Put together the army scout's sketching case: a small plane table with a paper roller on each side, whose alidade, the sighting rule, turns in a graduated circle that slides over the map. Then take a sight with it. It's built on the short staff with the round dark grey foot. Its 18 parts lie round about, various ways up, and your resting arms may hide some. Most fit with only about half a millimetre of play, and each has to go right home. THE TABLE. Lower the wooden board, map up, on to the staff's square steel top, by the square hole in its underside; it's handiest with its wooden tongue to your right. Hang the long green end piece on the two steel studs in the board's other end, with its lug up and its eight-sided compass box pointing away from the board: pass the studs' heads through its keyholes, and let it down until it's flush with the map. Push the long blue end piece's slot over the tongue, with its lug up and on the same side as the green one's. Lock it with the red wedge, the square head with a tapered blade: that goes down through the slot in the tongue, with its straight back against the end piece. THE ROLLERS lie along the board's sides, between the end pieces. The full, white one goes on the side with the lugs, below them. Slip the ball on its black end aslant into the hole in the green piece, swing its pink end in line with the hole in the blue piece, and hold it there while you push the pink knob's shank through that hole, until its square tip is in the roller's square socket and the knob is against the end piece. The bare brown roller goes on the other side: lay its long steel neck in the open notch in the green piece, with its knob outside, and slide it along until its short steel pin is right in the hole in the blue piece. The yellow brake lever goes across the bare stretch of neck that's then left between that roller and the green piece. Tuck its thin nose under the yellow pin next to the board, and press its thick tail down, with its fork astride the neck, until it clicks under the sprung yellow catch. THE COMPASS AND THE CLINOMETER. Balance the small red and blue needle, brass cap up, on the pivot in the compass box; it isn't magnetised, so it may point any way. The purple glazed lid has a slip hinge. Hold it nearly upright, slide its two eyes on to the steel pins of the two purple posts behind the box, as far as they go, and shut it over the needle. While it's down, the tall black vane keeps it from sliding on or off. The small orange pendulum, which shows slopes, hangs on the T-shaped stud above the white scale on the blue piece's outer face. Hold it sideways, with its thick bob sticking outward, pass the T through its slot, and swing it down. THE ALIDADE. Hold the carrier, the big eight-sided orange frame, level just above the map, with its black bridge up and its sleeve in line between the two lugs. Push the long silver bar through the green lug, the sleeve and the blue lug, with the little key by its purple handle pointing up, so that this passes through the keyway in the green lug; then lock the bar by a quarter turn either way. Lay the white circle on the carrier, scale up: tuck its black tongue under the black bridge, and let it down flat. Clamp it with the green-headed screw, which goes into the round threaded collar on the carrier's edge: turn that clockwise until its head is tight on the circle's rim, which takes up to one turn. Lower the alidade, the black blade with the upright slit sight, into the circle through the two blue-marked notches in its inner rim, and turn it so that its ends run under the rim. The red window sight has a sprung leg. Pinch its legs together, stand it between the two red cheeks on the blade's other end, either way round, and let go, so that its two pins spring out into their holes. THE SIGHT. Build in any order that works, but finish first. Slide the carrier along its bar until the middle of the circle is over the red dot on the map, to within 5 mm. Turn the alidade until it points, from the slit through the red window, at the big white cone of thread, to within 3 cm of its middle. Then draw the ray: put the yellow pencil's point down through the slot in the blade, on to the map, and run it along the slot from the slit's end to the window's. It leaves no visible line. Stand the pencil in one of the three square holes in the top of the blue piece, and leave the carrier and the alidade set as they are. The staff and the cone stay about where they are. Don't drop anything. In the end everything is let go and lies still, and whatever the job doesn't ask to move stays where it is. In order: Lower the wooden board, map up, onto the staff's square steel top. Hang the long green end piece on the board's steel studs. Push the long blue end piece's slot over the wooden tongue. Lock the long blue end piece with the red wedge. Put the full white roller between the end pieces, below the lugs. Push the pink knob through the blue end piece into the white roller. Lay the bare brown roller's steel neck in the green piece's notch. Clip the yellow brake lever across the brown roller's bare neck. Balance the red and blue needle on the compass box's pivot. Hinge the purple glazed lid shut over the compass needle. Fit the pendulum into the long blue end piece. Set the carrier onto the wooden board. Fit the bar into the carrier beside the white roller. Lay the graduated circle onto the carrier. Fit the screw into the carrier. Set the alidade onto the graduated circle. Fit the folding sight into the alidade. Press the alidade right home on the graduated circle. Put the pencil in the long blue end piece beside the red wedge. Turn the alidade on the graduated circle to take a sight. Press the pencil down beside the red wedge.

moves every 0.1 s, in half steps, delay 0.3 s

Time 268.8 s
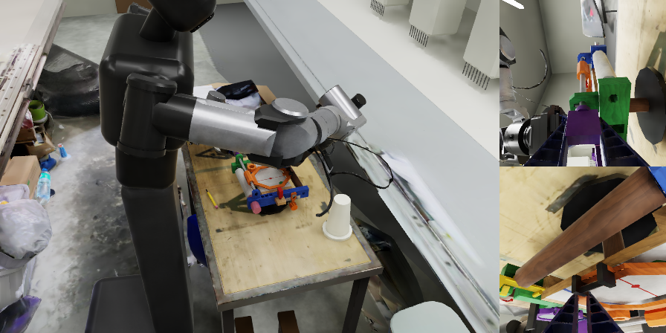C538 R521698504454585525453500412009e518623438 L491695517529499404502600499028e412664577

L505500489
L503500492
L502500497
hold
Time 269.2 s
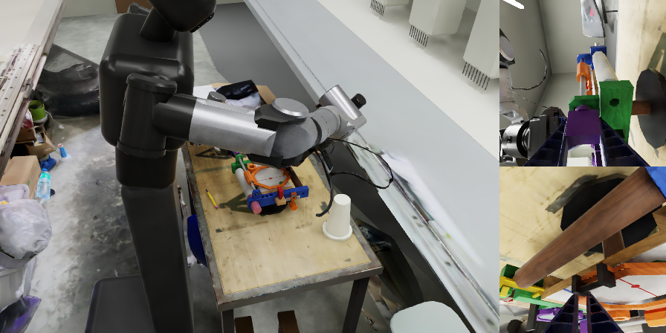C538 R521698504454585525453500412009e518623438 L492695515529499404501600499028e412664576

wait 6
L500500500496500517490
L500498500491500532490
L499498502490500534490
L499500502491500532490
L500500500491500532490
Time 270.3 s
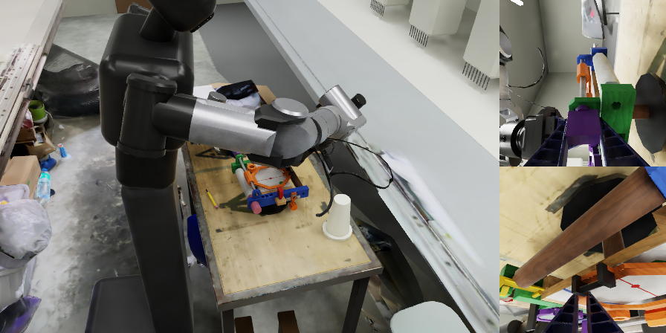C538 R521698504454585525453500412009e518623438 L492695515529499404493600497028e412664577

L500500500490500534490
L499500502490500534490
L499500502491500532490
L501500503491502532490
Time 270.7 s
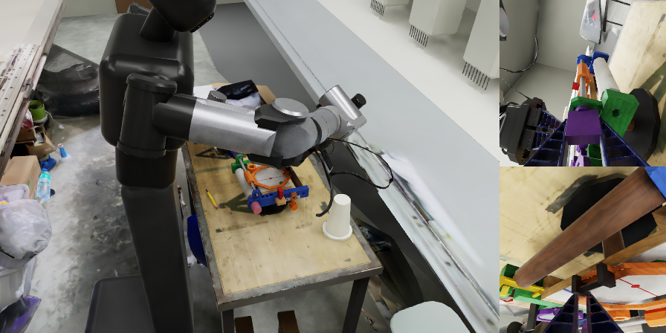C538 R521698504454585525453500412009e518623438 L492695515529500404464593489028e412662580

L500500500490502534490
L500500500490500534490
L499500502490500534490
L499500502490500534490
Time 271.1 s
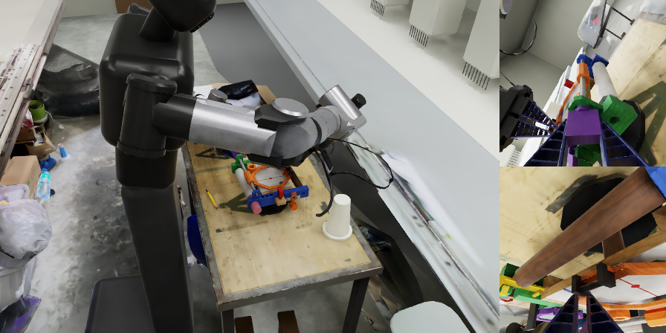C538 R521698504454585525453500412009e518623438 L492695515529500404442580482028e413660583

L500500500491500532490
L500500500491500532490
L499500502490500534490
L499500502490500534490
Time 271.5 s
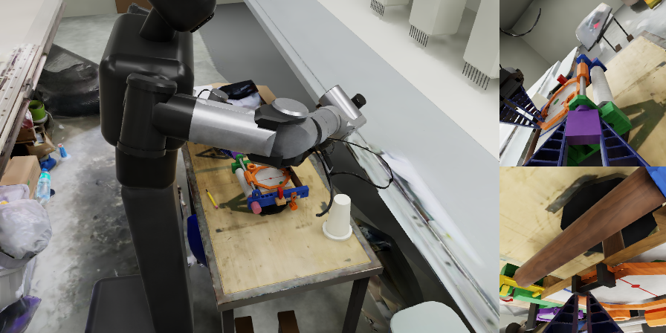C538 R521698504454585525453500412009e518623438 L492695515529500404424560477028e414659586

L500500500490500534490
L500500500490502534490
L501500503491502532490
L499500502491500532490
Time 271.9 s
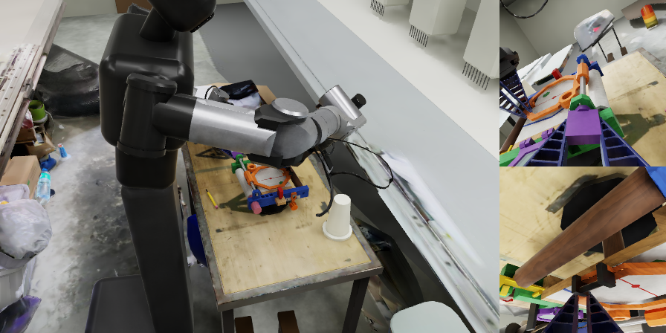C538 R521698504454585525453500412009e518623438 L492695515529500404411537473028e415657588

L500500500490500534490
L500500500490500534490e524476532
L499500502490500534490e529472536
L499500502494500520490
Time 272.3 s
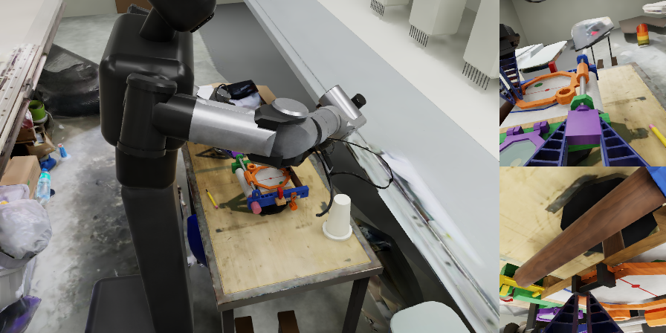C538 R521698504454585525453500412009e518623438 L492695515529500404405514472028e417655591

hold
hold
hold
R500500500500500500516 L499500502500500500514
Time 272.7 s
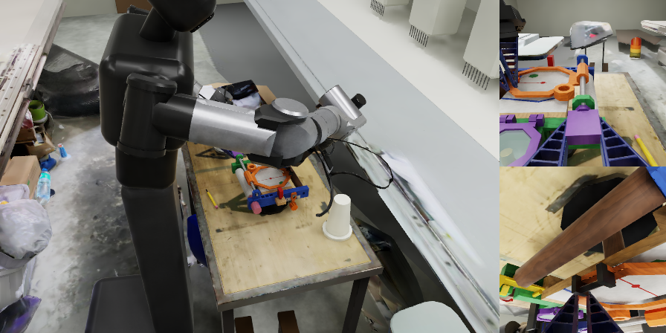C538 R521698504454585525453500412009e518623438 L492695515529500404404496471028e421652596

R500500500500500500516 L500500500500500500510
R500500500500500500511 L500500500500500500508
hold
hold
hold
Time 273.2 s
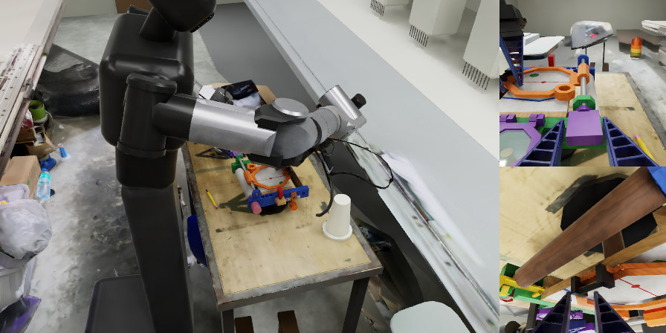C538 R521698504454585525453500412023e518623438 L492695515529500404404495471037e421652596

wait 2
R504492498 L496498509
R508486495 L492500519
R516472494 L491502532
R520464494 L488502540e510472525
R520464494 L487502542e513468528
R519466493 L483506537
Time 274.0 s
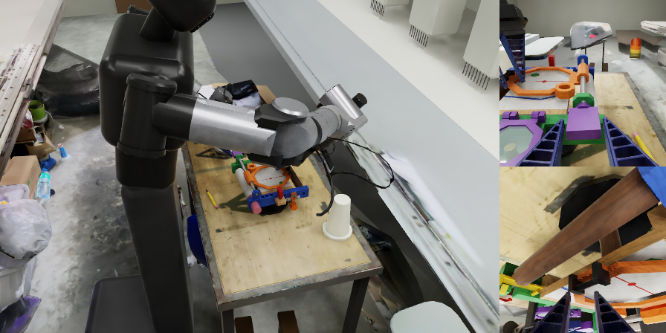C538 R522697503453585524453499412024e518622438 L491695517529500404404495471037e421651597

R512478496 L491502521
R506490502 L497502508
R501496503
R501496503
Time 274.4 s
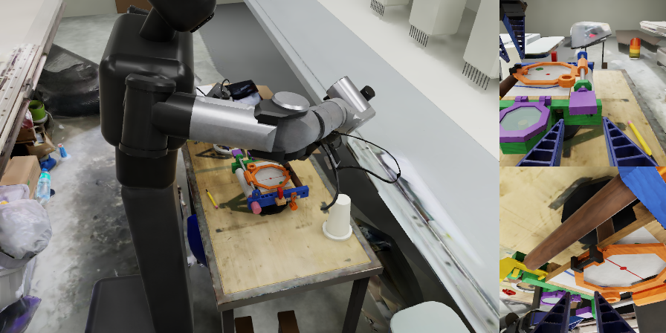C538 R526690501454585524453499412024e519619438 L489695525529500404404495471037e422647600

R501496503
R501496503
R501496503
R502496501
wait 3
R505488474506506499500 L499504509505512492493
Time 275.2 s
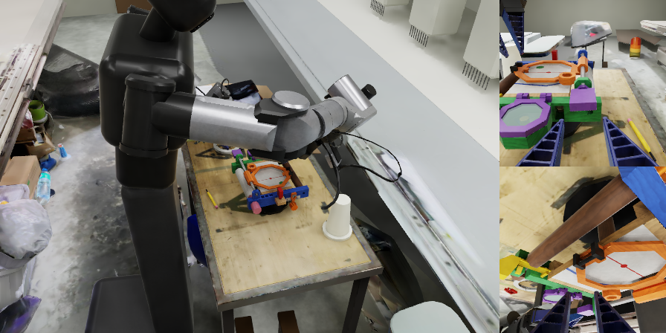C538 R526690502454585524453499412024e519618436 L489695525529500404404495471037e423646601

R509478449511510498500 L500508519512524486493
R511474421515514495500 L504512531518532480500
R507468412518516495500 L500514536521536475500
R508466403519518496500 L504516538520538473500
R509466406519518496500 L504514538519540474500
R510466404519518496500 L504514538522540474500e569482507
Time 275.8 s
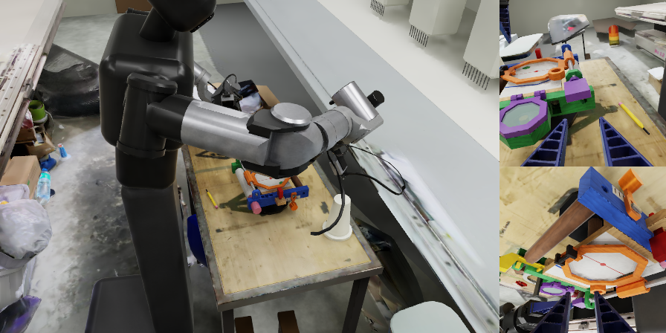C538 R529684487460583538444510418024e515615415 L488697531507508401401512494031e433645603

R512466405519518496500e438496409 L504514538522538474500e563478505
R512468405518518495500e436496422 L502514537521540475500
R512464405519518496500 L502514537519540474500
R512466408517518497500 L504512538520538473500
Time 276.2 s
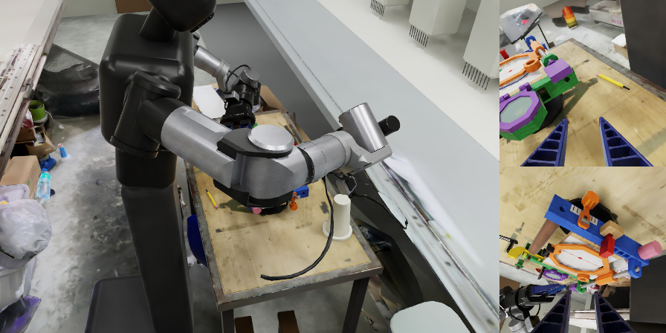C538 R532676467469578555434524429024e504612393 L487700539481524405408529526031e446643604

R515470407517520497500 L503514540522538474500
R510476426514516497500 L502512537520540473500
R509486442508512498500 L503510535519542474500
R503494473504506501500 L502510537521542475500
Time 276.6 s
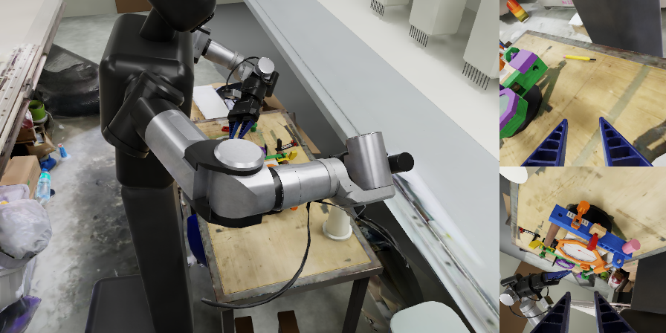C538 R535667448480570569428537442024e493610381 L487703547461544419427539556031e455639604

R501500491 L503512535520540473500e523464508
L500512536520540473500e518460509
L499512538521542475500
L501510534519542474500
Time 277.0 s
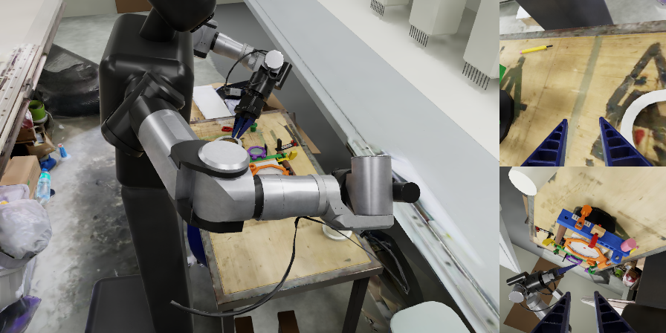C538 R536665441484567572425539447024e489608378 L487705554451561437452541577031e461635604

L503512535520540473500
L503512535520540473500
L501510534519542474500
L501510534519542474500
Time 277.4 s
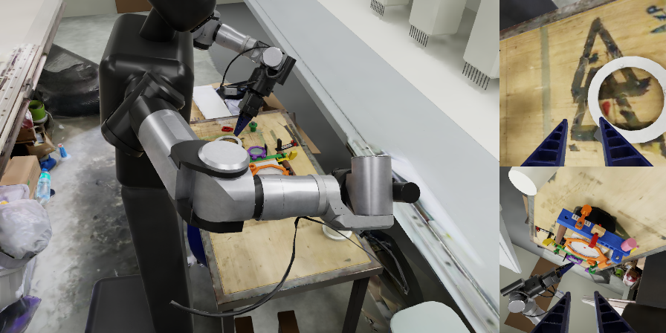C538 R536665441484567572425539447024e489608378 L488708563450578464485534593031e462628606

L501512534517542473500
L501510532516540475500
L498510529518538476500
L497508522515530481500
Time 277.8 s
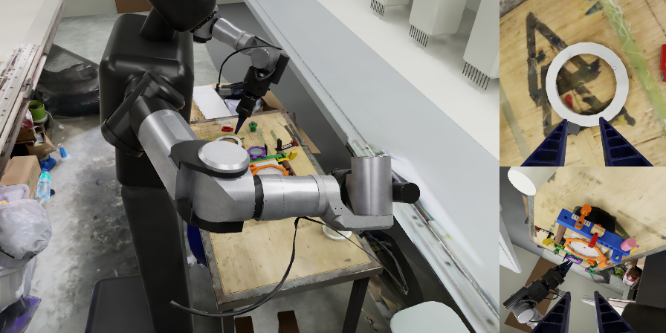C538 R536665441484567572424539447024e489608378 L488711572460591491520519596031e460623608

L496508514510522488500
L500504507504510493500
hold
hold
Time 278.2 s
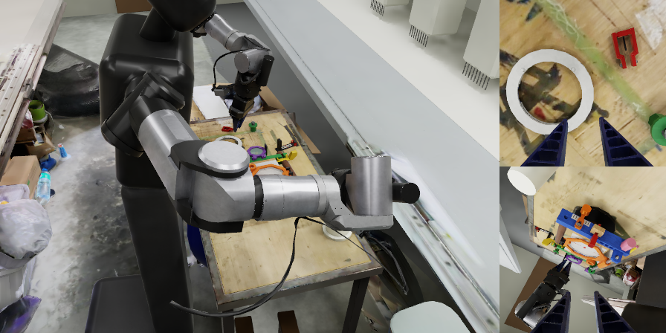C538 R536666441484567572424539447024e489608378 L489713578475596510545502589031e457619610

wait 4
L502500497496516495500
L504500493491532492500
L504500493487544487500
L507498490485550483500
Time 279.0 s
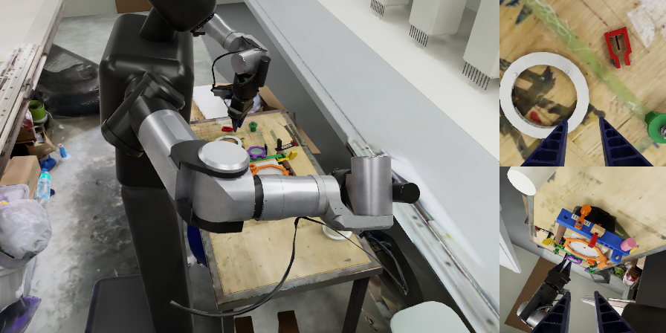C538 R536666441484567572424539447024e489608378 L489713578478597512549501587031e456618611

L504498491484550485500
L505498489485548486500
L504498493490536489500
L503498495491528492500
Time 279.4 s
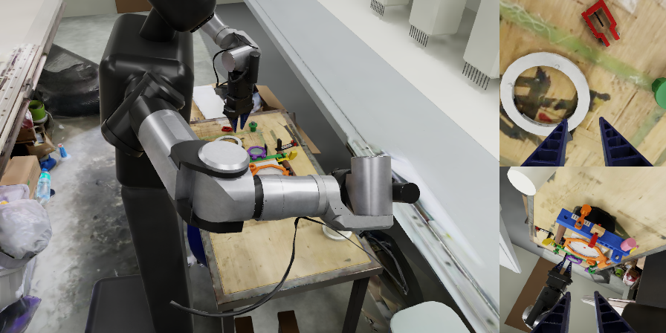C538 R536666441484567572424539447024e489608378 L490713576491599507575502566031e451613613

L501500498496514495500
hold
hold
hold
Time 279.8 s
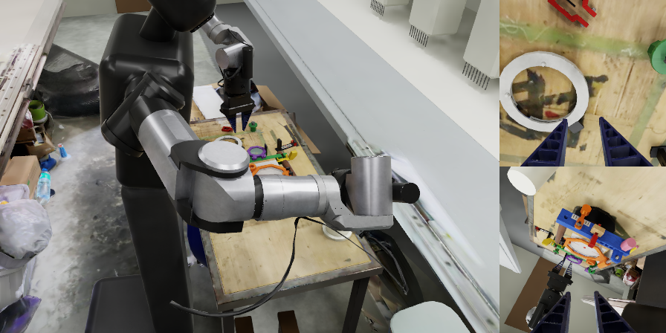C538 R536666441484567572424539447024e489608378 L491712575500600500590500545031e447607613

hold
L500522500500502500500
L500544500
L497546501499502502500
L499538502
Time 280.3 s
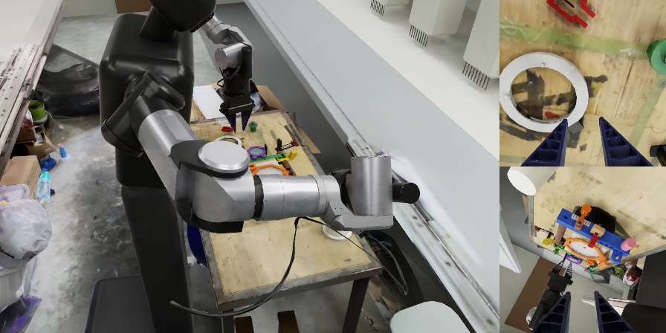C538 R536666441484567572424539447024e489608378 L491714575501600500590499543031e447609613

L502530501
L502524501
L502514501
L502506501
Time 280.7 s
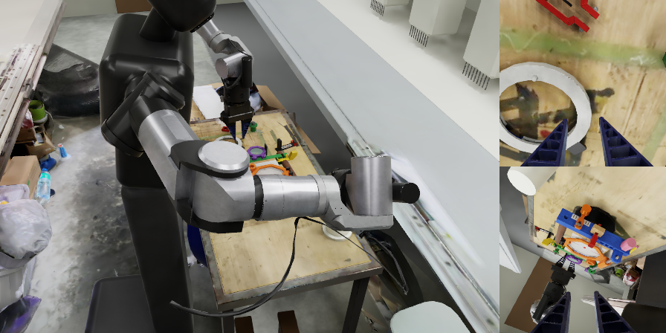C538 R536666441484567572424539447024e489608378 L491722575500600500590500543031e448614613

hold
hold
L502500501500500500468
L502500501500500500468
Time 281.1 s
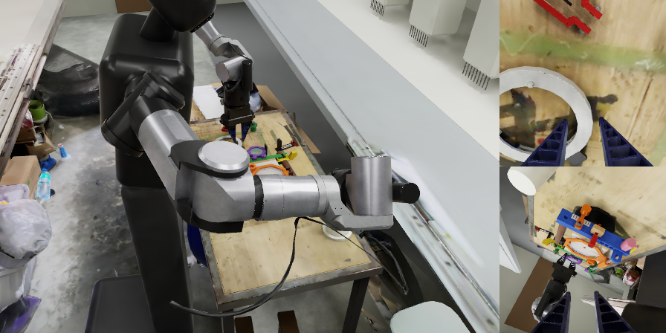C538 R536666441484567572424539447024e489608378 L491724575500600500590500543031e448616613

L502500501500500500484
L502500501500500500487
L502500501500500500487
L503500499500500500487
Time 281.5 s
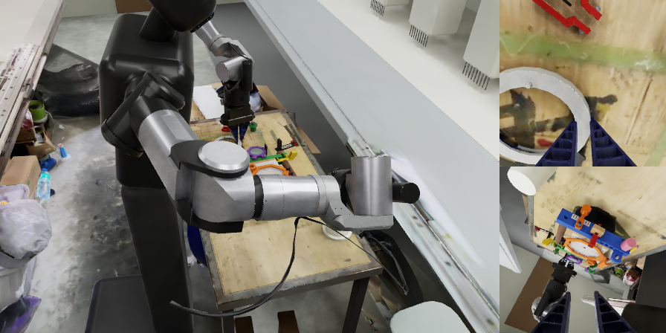C538 R536666441484567572424539447024e489608378 L491724575500600500590500543014e448616613

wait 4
R490494527510498495505 L501470498
R479488553522496493505 L501440498498500499490
R467484576530492491500 L516424475480498501490
R463480590535492487500 L528424449463496505490
R458480597538490486500 L543426449459492504490
R457480599538490489500 L541432448458492506490
